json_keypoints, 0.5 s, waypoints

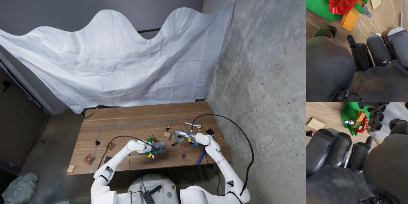R 420 -187 233, -35 54 -77, -94 -23 27, 43, tips -73 -139 221, -72 -193 222, -31 -144 124, -10 -148 121, 4 -150 111. L 433 -98 94, 49 5 -87, 18 -98 4, 26, tips -50 143 225, -48 178 226, -23 143 133, -4 147 129, 11 154 117. Camera -90 -40 1311, 67 -1 -75, -6 -100 -3
{"right": {"points": [461.6, -251.1, 325.1, 449.3, -179.4, 224.6, 390.1, -193.9, 241.4], "thumb": [-73.0, -139.3, 220.7], "index": [-72.3, -192.8, 221.9], "middle": [-31.4, -144.0, 124.2], "ring": [-9.9, -148.1, 121.4], "little": [4.3, -149.6, 110.7]}, "left": {"points": [373.9, -103.6, 197.9, 437.3, -120.3, 94.8, 429.2, -74.9, 92.7], "thumb": [-50.3, 142.8, 225.2], "index": [-48.3, 177.9, 225.6], "middle": [-22.8, 143.3, 133.1], "ring": [-3.5, 147.1, 129.3], "little": [10.6, 154.4, 117.5]}}

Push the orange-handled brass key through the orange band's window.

{"right": {"points": [461.6, -251.2, 325.0, 450.1, -179.2, 224.2, 389.2, -194.1, 241.5], "thumb": [-73.0, -139.4, 220.7], "index": [-72.0, -192.1, 221.8], "middle": [-31.4, -144.0, 124.1], "ring": [-9.9, -148.0, 121.6], "little": [4.2, -149.7, 110.6]}, "left": {"points": [369.6, -104.8, 191.9, 430.0, -108.7, 87.8, 426.6, -89.0, 87.0], "thumb": [-41.4, 156.6, 217.0], "index": [-42.2, 162.3, 217.4], "middle": [-22.8, 143.3, 133.0], "little": [10.5, 154.5, 117.4]}}
